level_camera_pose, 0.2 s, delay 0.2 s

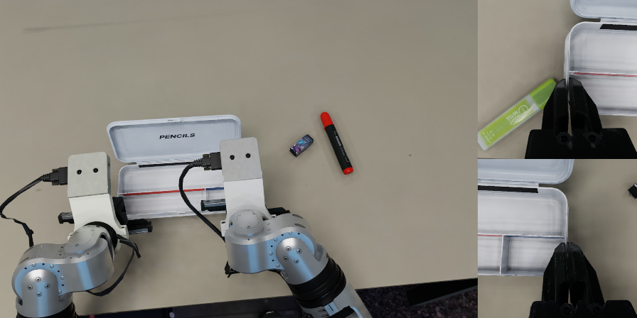R 6 603 237, -7 72 69, 99 -1 12, 2. L -189 606 221, -9 72 69, 99 -1 13, 3. Camera 665, 0 90 44, 100 0 0
R502651309493572569599499512002 L453652305491572569599499513003

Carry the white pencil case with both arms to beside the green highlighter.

R490652316488572568598499519000 L442652309486573567598500521000
